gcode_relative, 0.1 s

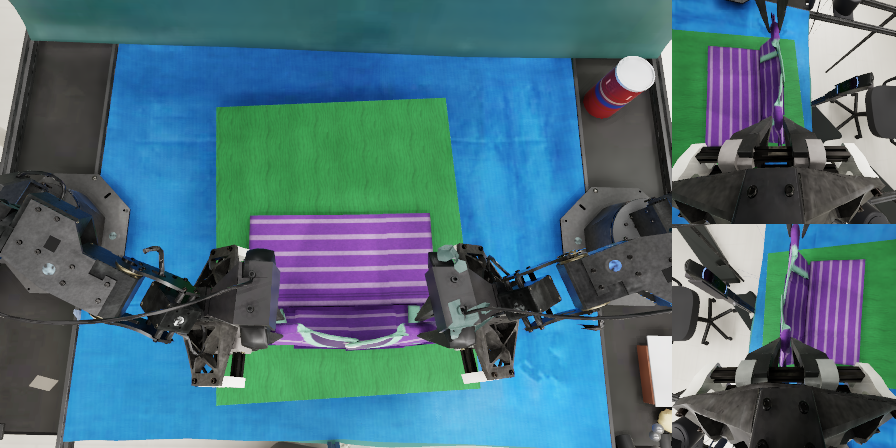R -146 -91 218, -20 56 -80, 98 14 -15, 11. L -150 93 227, -14 -62 -77, -99 2 15, 12. Camera -157 33 816, 23 -2 -97, 2 -100 2

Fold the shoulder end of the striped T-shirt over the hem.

T1 G91 G1 X13.1 Y1.0 Z0.3 A-0.1 B2.3 C-0.5 S0.0
T2 G91 G1 X13.6 Y0.9 Z0.0 A-0.3 B2.4 C0.8 S0.0
